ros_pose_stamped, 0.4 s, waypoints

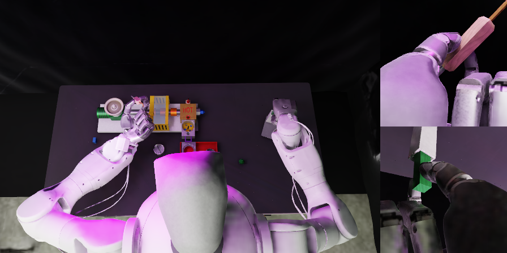R 502 -352 113, 26 -12 -96, -88 38 -29, 8, tips -43 -88 194, -45 -107 198, -28 -77 98, -6 -78 91, 12 -85 82. L 468 185 338, 41 -5 91, 30 -93 -19, 13, tips -43 86 192, -44 107 193, -26 79 99, -6 81 93, 13 87 83. Camera 22 17 1262, 35 -1 -94, -3 -100 0
right_pose: {position: {x: 0.5018, y: -0.3518, z: 0.1129}, orientation: {x: -0.544, y: 0.826, z: -0.125, w: 0.076}}
right_gripper: {position: 0.0078}
right_thumb: {thumb_x: -0.0425, thumb_y: -0.0876, thumb_z: 0.1943}
right_index: {index_x: -0.0452, index_y: -0.1070, index_z: 0.1975}
right_middle: {middle_x: -0.0280, middle_y: -0.0772, middle_z: 0.0979}
right_ring: {ring_x: -0.0064, ring_y: -0.0776, ring_z: 0.0915}
right_little: {little_x: 0.0124, little_y: -0.0845, little_z: 0.0818}
left_pose: {position: {x: 0.4676, y: 0.1854, z: 0.3381}, orientation: {x: -0.199, y: 0.063, z: -0.963, w: 0.171}}
left_gripper: {position: 0.0126}
left_thumb: {thumb_x: -0.0429, thumb_y: 0.0862, thumb_z: 0.1924}
left_index: {index_x: -0.0438, index_y: 0.1074, index_z: 0.1930}
left_middle: {middle_x: -0.0263, middle_y: 0.0791, middle_z: 0.0988}
left_ring: {ring_x: -0.0061, ring_y: 0.0815, ring_z: 0.0932}
left_little: {little_x: 0.0128, little_y: 0.0865, little_z: 0.0830}

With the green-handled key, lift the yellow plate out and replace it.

right_pose: {position: {x: 0.5004, y: -0.3514, z: 0.1109}, orientation: {x: -0.544, y: 0.827, z: -0.123, w: 0.074}}
right_gripper: {position: 0.0344}
right_thumb: {thumb_x: -0.0500, thumb_y: -0.0733, thumb_z: 0.2005}
right_index: {index_x: -0.0473, index_y: -0.1128, index_z: 0.1993}
right_little: {little_x: 0.0124, little_y: -0.0846, little_z: 0.0817}
left_pose: {position: {x: 0.4675, y: 0.1853, z: 0.3381}, orientation: {x: -0.199, y: 0.063, z: -0.963, w: 0.171}}
left_gripper: {position: 0.0000}
left_thumb: {thumb_x: -0.0431, thumb_y: 0.0858, thumb_z: 0.1926}
left_index: {index_x: -0.0436, index_y: 0.1070, index_z: 0.1928}
left_middle: {middle_x: -0.0262, middle_y: 0.0791, middle_z: 0.0990}
left_ring: {ring_x: -0.0060, ring_y: 0.0814, ring_z: 0.0933}
